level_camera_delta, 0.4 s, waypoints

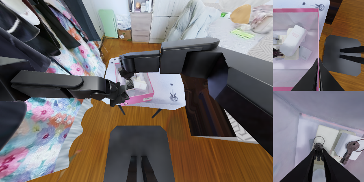R -61 433 355, -6 99 13, 90 0 43, 22. L -47 377 167, 56 82 11, 19 0 -98, 3. Base. Camera 472, 0 87 49, 100 0 0

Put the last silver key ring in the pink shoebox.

R498500498500500500478 L500500500500500500497 B500500500
